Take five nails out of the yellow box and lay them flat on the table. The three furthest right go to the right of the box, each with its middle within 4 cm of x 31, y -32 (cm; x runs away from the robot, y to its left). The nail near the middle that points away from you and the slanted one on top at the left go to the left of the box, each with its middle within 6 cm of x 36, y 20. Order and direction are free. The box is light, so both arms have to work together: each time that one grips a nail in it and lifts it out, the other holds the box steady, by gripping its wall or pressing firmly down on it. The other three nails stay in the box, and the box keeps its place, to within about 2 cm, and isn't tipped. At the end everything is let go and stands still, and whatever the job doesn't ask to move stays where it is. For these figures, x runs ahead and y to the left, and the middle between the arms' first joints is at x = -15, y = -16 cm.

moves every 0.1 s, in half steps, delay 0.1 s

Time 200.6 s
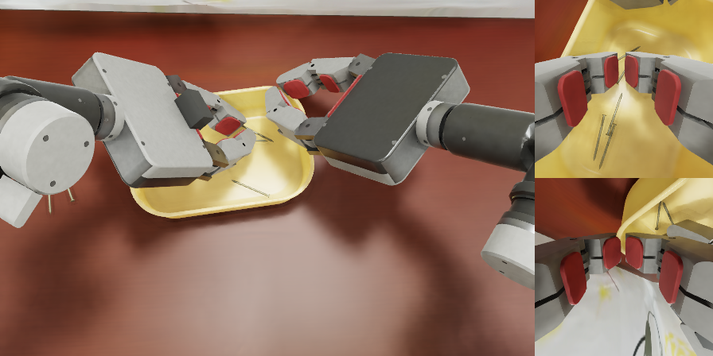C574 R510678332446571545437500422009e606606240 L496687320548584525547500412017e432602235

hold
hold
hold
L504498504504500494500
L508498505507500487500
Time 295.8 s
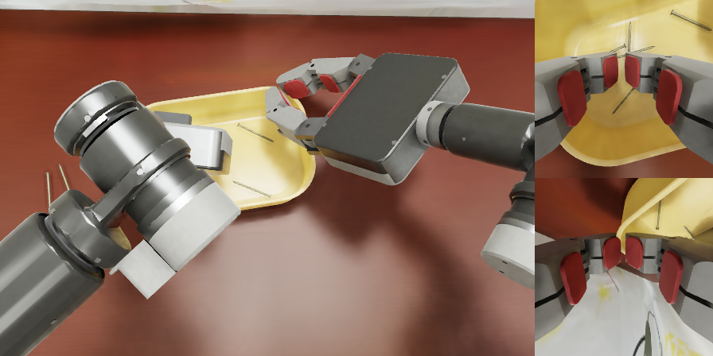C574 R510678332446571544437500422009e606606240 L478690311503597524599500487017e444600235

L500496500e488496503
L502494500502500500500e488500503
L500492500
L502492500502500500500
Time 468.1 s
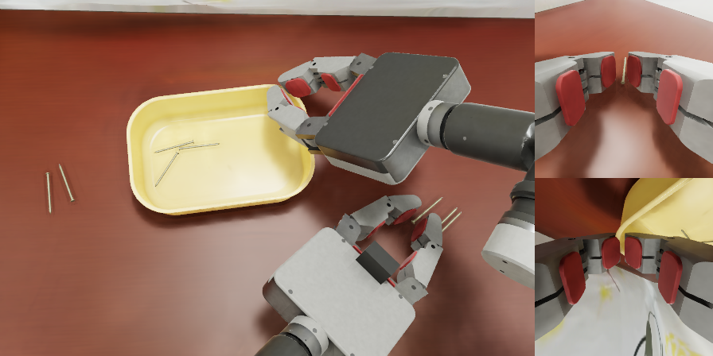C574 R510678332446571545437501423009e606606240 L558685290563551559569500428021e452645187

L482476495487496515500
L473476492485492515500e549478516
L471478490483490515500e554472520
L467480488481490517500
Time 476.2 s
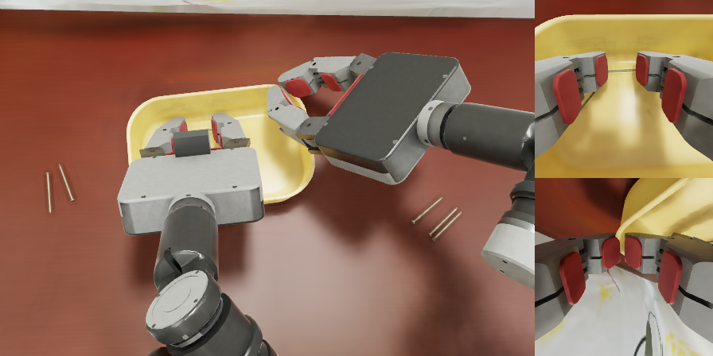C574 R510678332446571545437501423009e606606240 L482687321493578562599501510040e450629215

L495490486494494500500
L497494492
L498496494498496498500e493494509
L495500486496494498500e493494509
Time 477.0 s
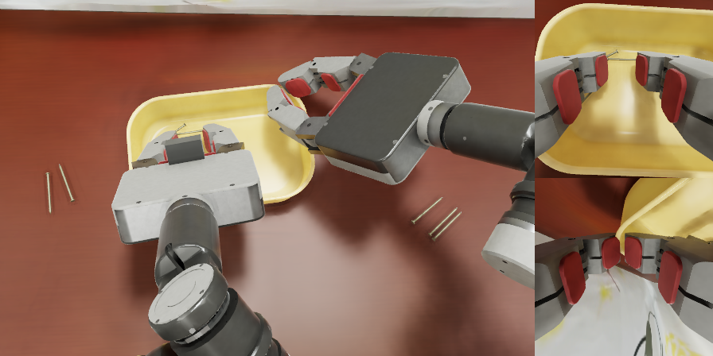C574 R510678332446571545437501423009e606606240 L479685316490581557598500517040e452626218

L497500492498498498500
L497500492498498498500e493494509
L497500492498498500500e495492508
L496498496498498500500
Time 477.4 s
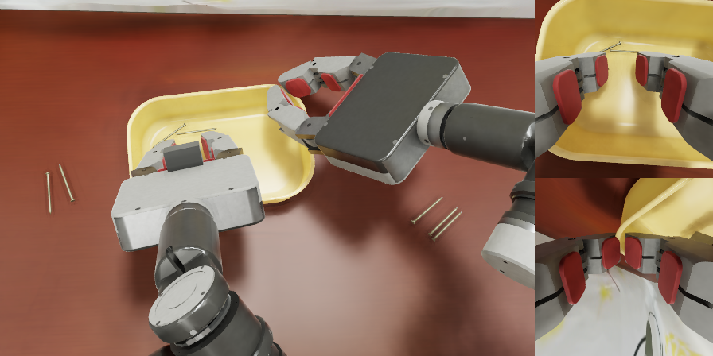C574 R510678332446571545437501423009e606606240 L479686314489583555598500520040e452626218

L498500494
L500500494498498500500
L500498496
hold
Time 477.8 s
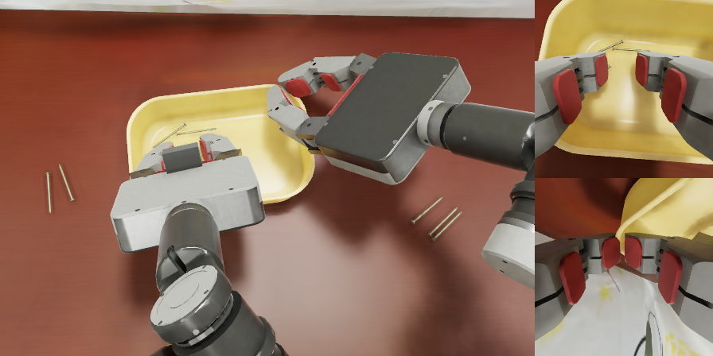C574 R510678332446571545437501423009e606606240 L478685312488583554598501521040e452626218

L498500498
L498500496498498500500
L498500496
L500500496
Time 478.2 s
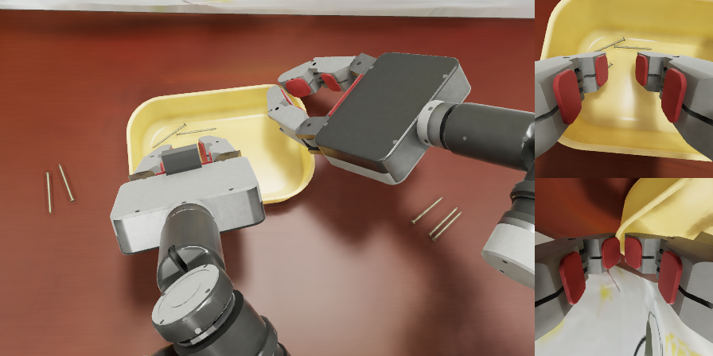C574 R510678332446571545437501423009e606606240 L478685312488584553598501522040e452626218

L500500496500498498500
L500500496e492496507
L498500496498498500500e493494509
L496500496
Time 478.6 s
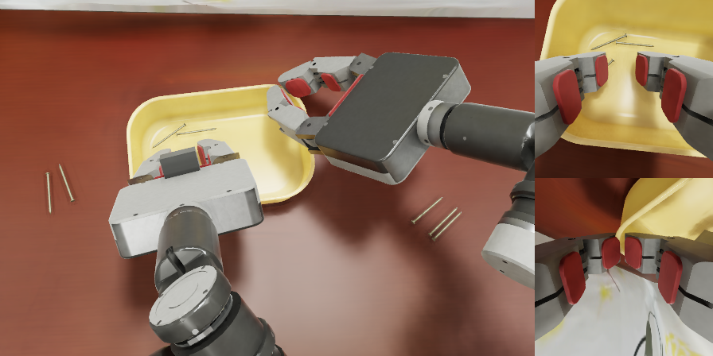C574 R510678332446571545437501423009e606606240 L478686311488585552597500523040e452625219

L498498498
L500500496
hold
hold
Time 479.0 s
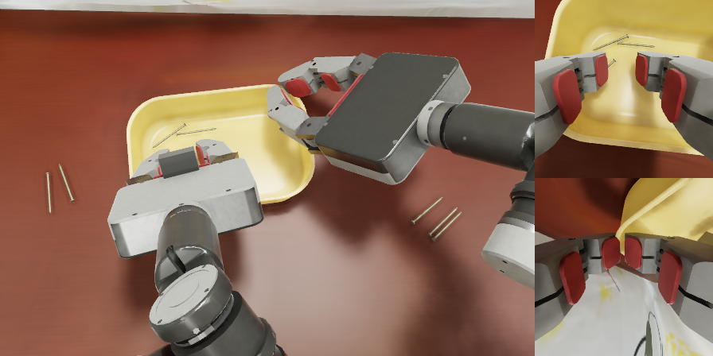C574 R510678332446571545437501423009e606606240 L477685310487585552597500524040e452625219

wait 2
L500504500
L500508500
L498510500
L500508500
L500508500
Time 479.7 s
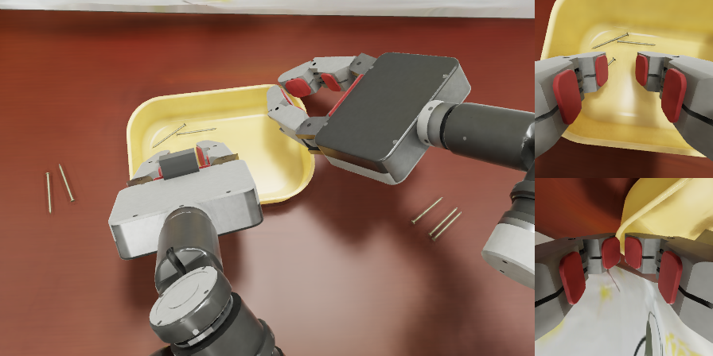C574 R510678332446571545437501423009e606606240 L477687310487585552597500524040e451626219

L500510500
L498506504
L499500508502498502500
L503498510504498502500
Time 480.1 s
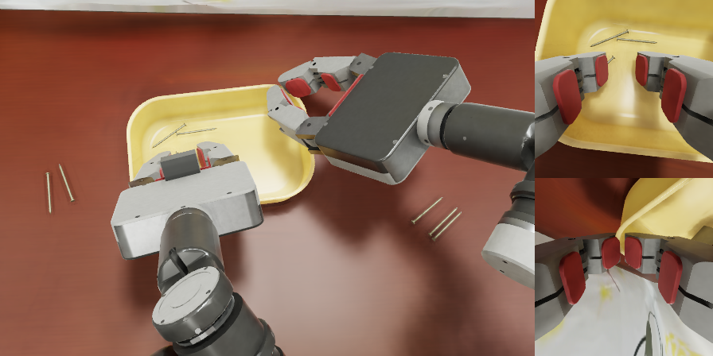C574 R510678332446571545437501423009e606606240 L477688311487584552597500524040e451626218

L505500508504500500500
L502500504
L502500502502500502500
L502500506
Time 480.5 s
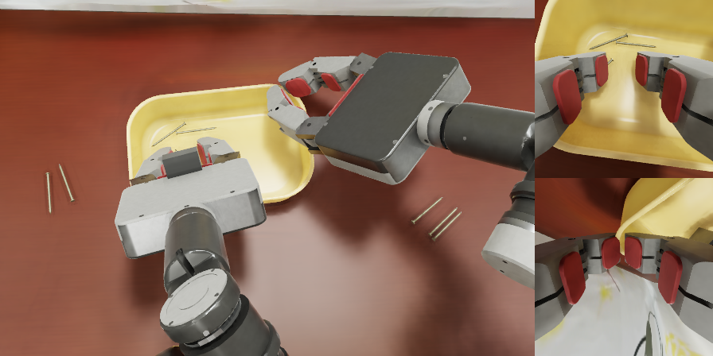C574 R510678332446571545437501423009e606606240 L478688312486583554597500525040e451626218

L502500506
L502498504502500500500
L502500504
L502500504502500500500
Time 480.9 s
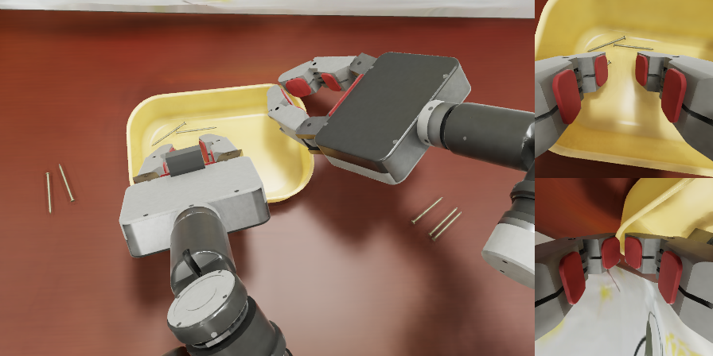C574 R510678332446571545437501423009e606606240 L478688313486582555597501524040e452626218

L502500504
L502500504502500502500
L502500504
L502500504502500500500
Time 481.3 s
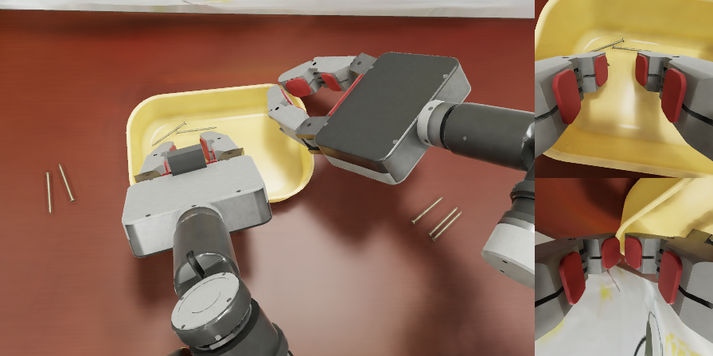C574 R510678332446571545437501423009e606606240 L479688314485581556597501525040e452626218

L502500504e505506492
hold
L502500502502500500500
L502500504
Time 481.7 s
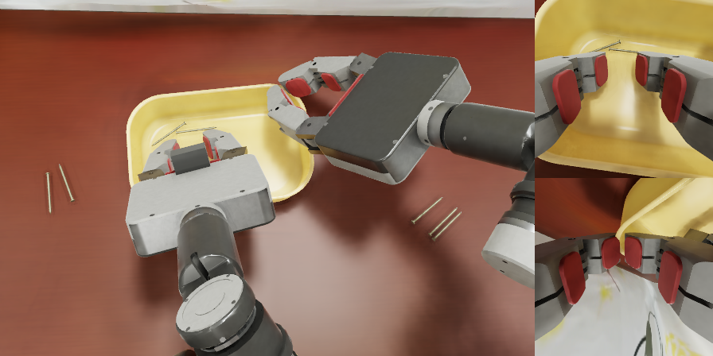C574 R510678332446571545437501423009e606606240 L479688315486581557597500524040e453626217

L502500504
L502498504502500502500
hold
hold
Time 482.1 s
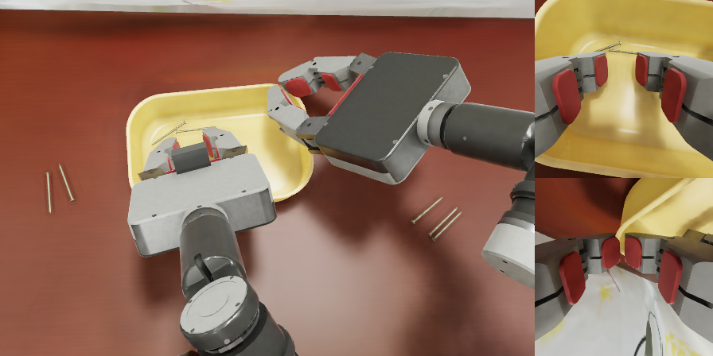C574 R510678332446571545437501423009e606606240 L479688316485580558597501525040e453626217

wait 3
L500502500
L500504500
L502502498
L502500496
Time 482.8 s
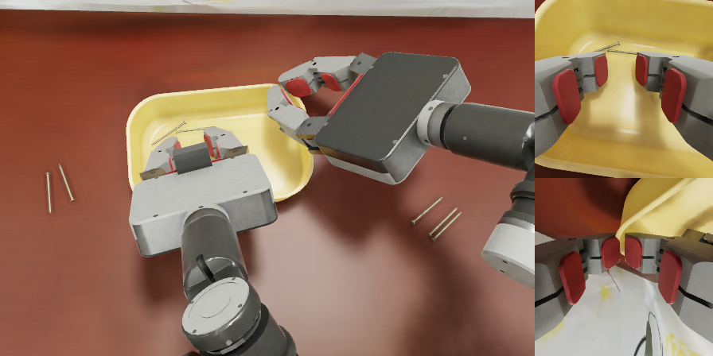C574 R510678332446571545437501423009e606606240 L480688316485580558597501525040e453627217

L502500496
L502500496
L502502496
L502502496
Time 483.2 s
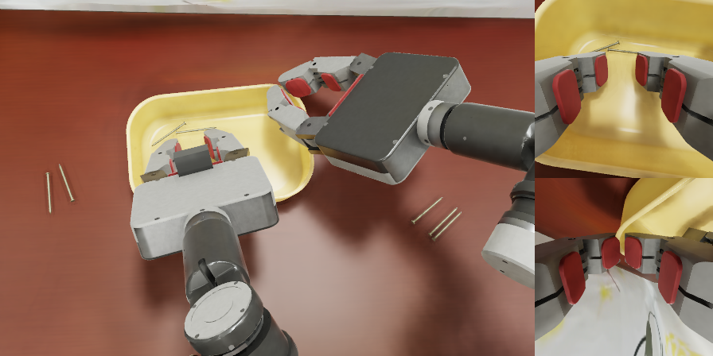C574 R510678332446571545437501423009e606606240 L480688315484580559597501525040e453627217

L502500496
L502500496
L502502496
hold
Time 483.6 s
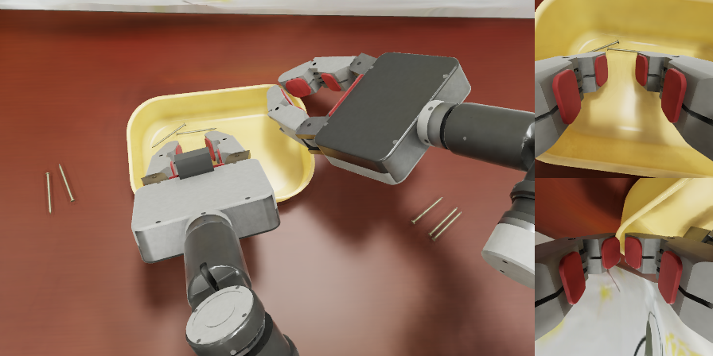C574 R510678332446571545437501423009e606606240 L480688314484580559597501524040e454627216

hold
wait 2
L500494500498500498480
L500490500494500498480
L500488502494502498500
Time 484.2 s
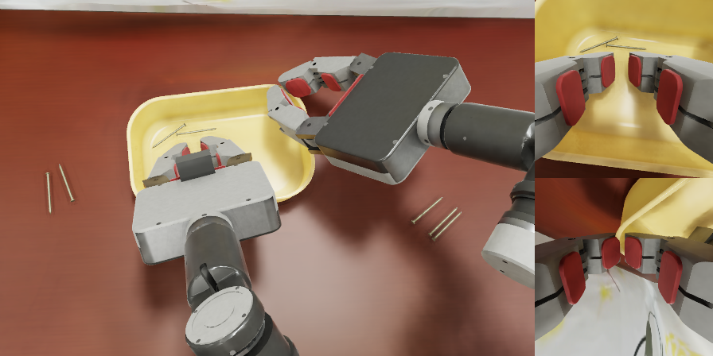C574 R510678332446571545437501423009e606606240 L481688313485581557597500524021e454627217

L500484504494502498500
L494492504492498499500
L490498507494498498500
L488498505496498498500
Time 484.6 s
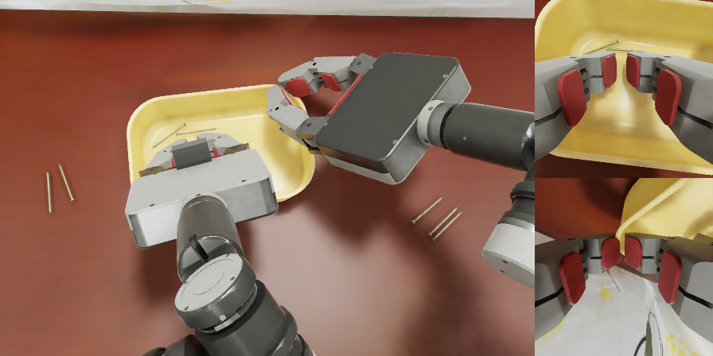C574 R510678332446571545437501423009e606606240 L480686314486584553597500525020e455623220

L488500503494498498500
L490500505494498498500e486480523
L492498507496498498500e484480521
L490496507
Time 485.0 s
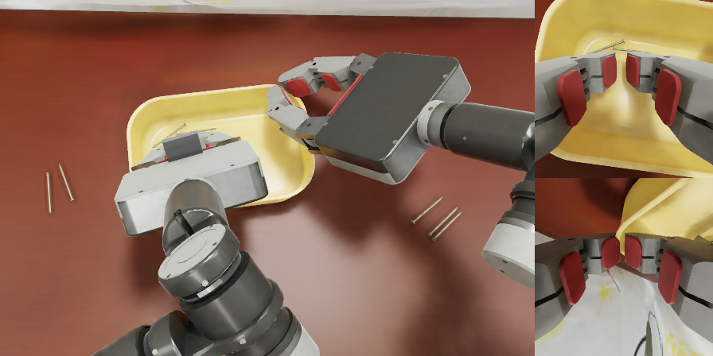C574 R510678332446571545437501423009e606606240 L478686314487587548596500527020e453620223

L492498505496500500500
L492500503
L492498505498500500500
L494500502496500500500e487484515
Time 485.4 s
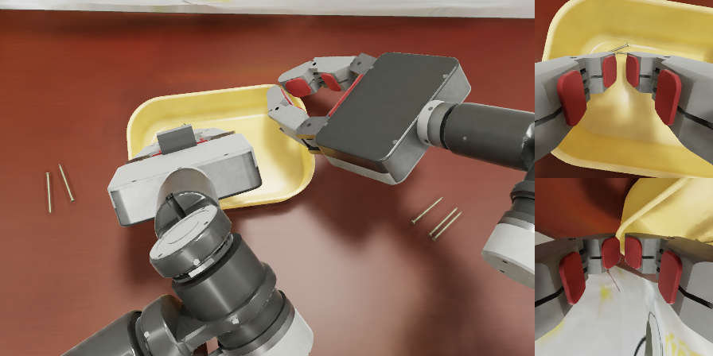C574 R510678332446571545437501423009e606606240 L476686315487588546596500527020e452617225

L496500502e487484515
L492498505498498500500
L494500502
L496498502
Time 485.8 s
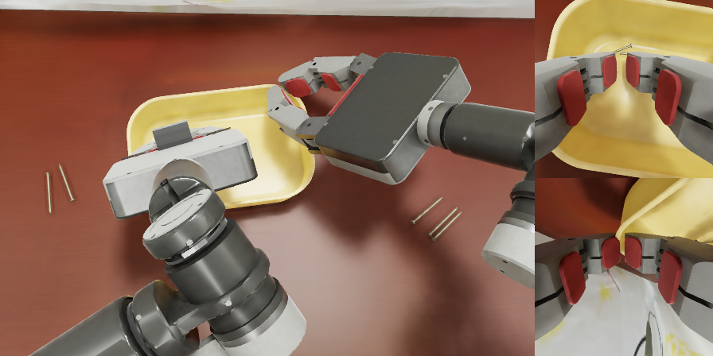C574 R510678332446571545437501423009e606606240 L475687315486589544596501528020e451615227

L496500502498500498500
L494500502
L494498502498500500500
L496500502e491484513
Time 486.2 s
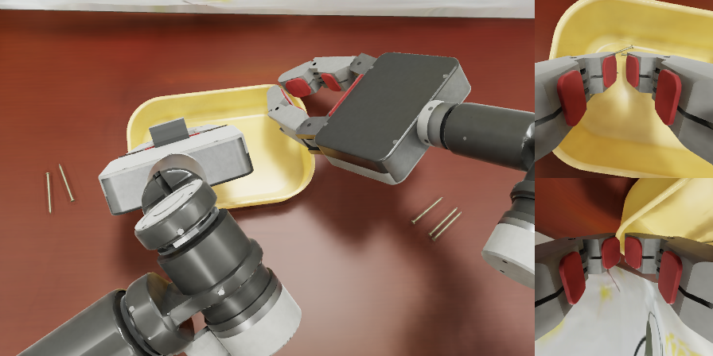C574 R510678332446571545437501423009e606606240 L474687316487590543596500529020e450613228

L496500504498500500500e489484513
L492498505496500500500
L494498502
hold
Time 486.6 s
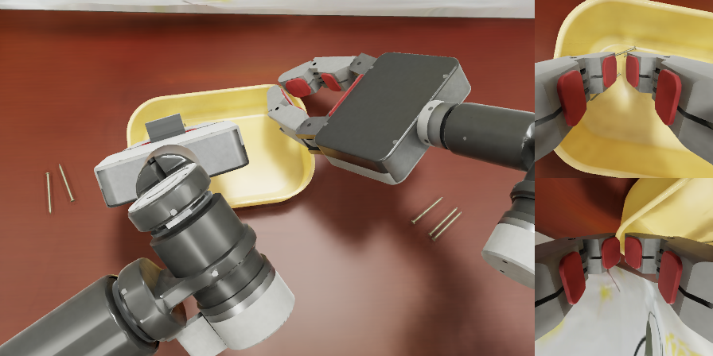C574 R510678332446571545437501423009e606606240 L474687316487591541596501529020e449611230

hold
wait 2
L502502504498500498500
L506502506496500498500
L504500504
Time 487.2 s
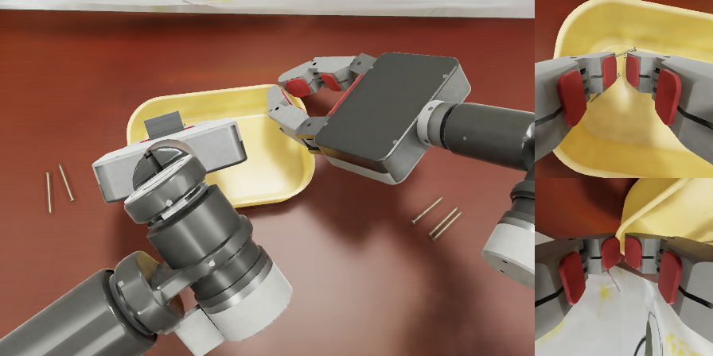C574 R510678332446571545437501423009e606606240 L474687317488591539596500529020e449609231

L504500504498500500500
L504502504496500498500
L504500504e501474512
L504500504498500500500
